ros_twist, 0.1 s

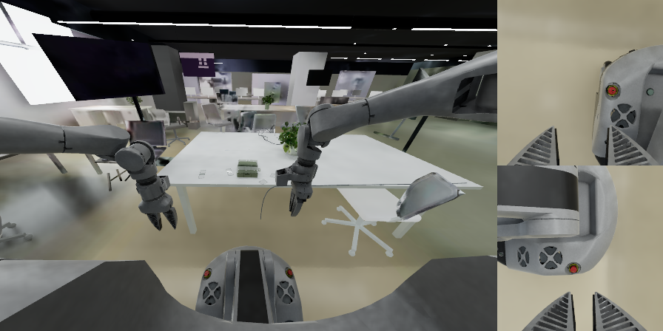R 176 -182 132, 0 0 -100, 100 -4 0, 20. L 147 352 78, 0 1 -100, 10 -99 -1, 50. Base. Camera -240 24 601, 87 -2 -50, -2 -100 2

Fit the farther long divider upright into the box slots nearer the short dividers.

right_twist: {linear: {x: 0.000, y: 0.000, z: 0.000}, angular: {x: 0.00, y: 0.00, z: 0.00}}
right_gripper: {position: 0.020}
left_twist: {linear: {x: 0.000, y: 0.000, z: 0.000}, angular: {x: 0.00, y: 0.00, z: 0.00}}
left_gripper: {position: 0.050}
cmd_vel: {linear: {x: 0.050, y: 0.000}, angular: {z: 0.00}}
